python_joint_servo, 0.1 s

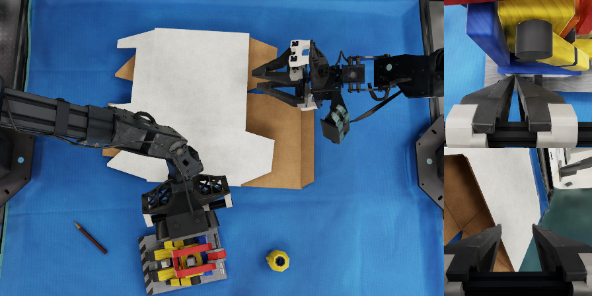R joints -30 9 53 -37 -46 -60, 141 -63 112, 5 93 -36, 25 33 91, 34. L joints 0 22 23 -55 49 116, -128 56 50, -62 -16 -77, -24 97 -1, 0. Camera -129 24 789, 20 -2 -98, 1 -100 2
right.servo_j([-0.530, 0.160, 0.929, -0.643, -0.799, -1.041])
right.gripper.move(0.034)
left.servo_j([0.004, 0.381, 0.409, -0.967, 0.848, 2.022])
left.gripper.move(0.000)

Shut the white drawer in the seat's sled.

right.servo_j([-0.581, 0.194, 0.957, -0.665, -0.891, -1.165])
